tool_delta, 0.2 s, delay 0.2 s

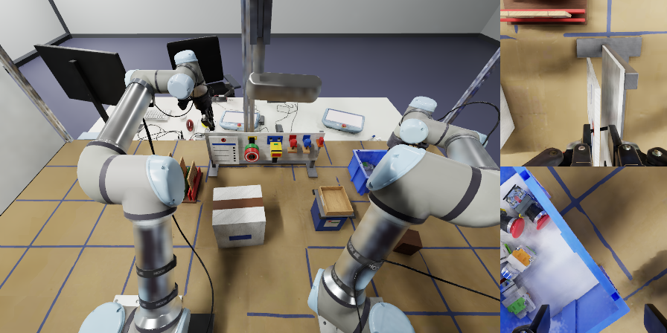R 607 719 675, -2 100 -3, -59 -3 -81, 87. L -178 601 811, 17 99 1, 0 -1 100, 17. Camera 926, 0 73 68, 100 0 0

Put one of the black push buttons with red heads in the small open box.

R557357555501499535501 L500500500500500500501
